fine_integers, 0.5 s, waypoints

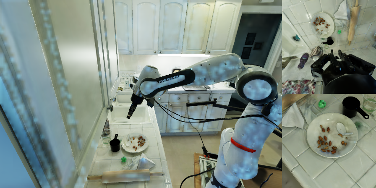R 572 -114 308, 38 10 -92, -14 99 5, 28. Camera 286 568 792, 27 -87 -41, -96 -29 0
57159,-11358,30762,-1820,27351,1057,2807

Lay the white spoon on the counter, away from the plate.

60640,-18454,13186,-675,30944,120,2839
